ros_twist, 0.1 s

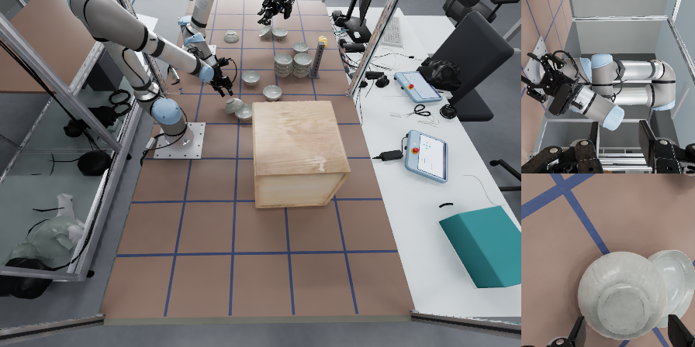R 253 -125 102, 42 -32 -85, 71 -47 53, 75. L 440 171 362, -60 -80 -3, -2 -2 100, 39. Camera 415 -1128 997, 2 48 -88, 100 -1 2

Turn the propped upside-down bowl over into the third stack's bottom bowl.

right_twist: {linear: {x: 0.018, y: -0.014, z: -0.039}, angular: {x: 0.00, y: 0.00, z: 0.00}}
right_gripper: {position: 0.075}
left_twist: {linear: {x: 0.000, y: 0.000, z: 0.000}, angular: {x: 0.00, y: 0.00, z: 0.00}}
left_gripper: {position: 0.040}
